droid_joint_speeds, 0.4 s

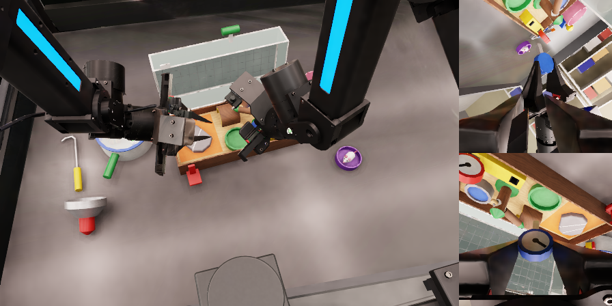R joints 21 143 48 44 1 -14, 384 -103 148, 57 20 -79, -53 83 -17, 38. L joints -14 148 71 12 60 104, 370 2 192, -1 -90 -44, 76 -30 58, 24. Camera 32 38 713, 47 -11 -88, -24 -97 0

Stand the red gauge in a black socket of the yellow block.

[-0.08, 0.03, 0.36, -0.68, 0.07, 0.50, 1.00, 0.00, 0.00, 0.00, 0.00, 0.00, 0.00, 0.71]
